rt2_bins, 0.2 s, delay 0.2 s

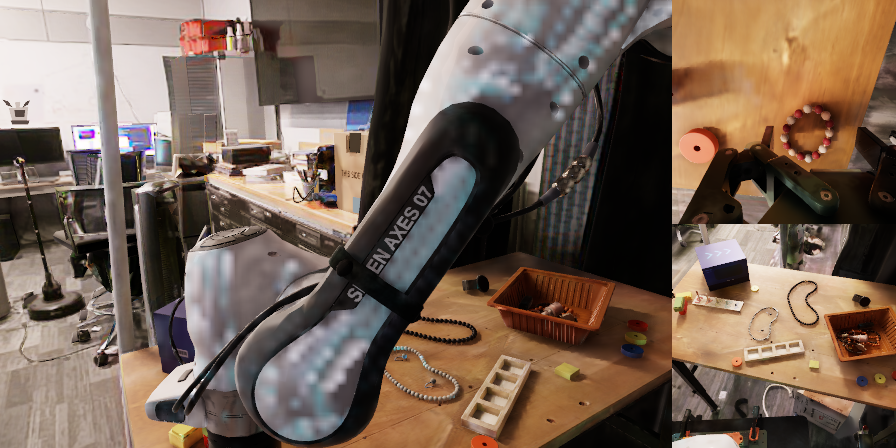R 465 289 18, -1 -1 -100, -99 12 1, 76. Camera 128 478 466, 70 -67 -25, -69 -72 -3

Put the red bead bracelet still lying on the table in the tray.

0 129 128 128 128 129 128 142
